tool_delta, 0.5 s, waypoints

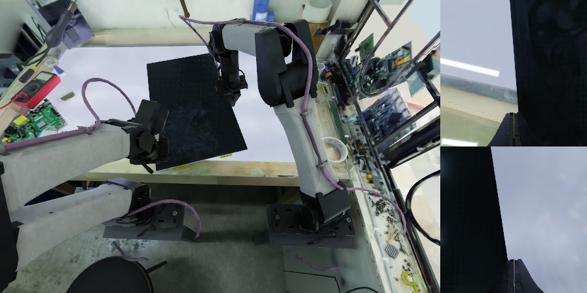R 32 535 480, 9 99 -12, 98 -7 18, 0. L -227 535 270, -24 92 32, 97 19 17, 0. Camera 549, -2 87 49, 100 2 0

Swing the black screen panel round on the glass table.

R518509508498506485500 L475543489501490482500
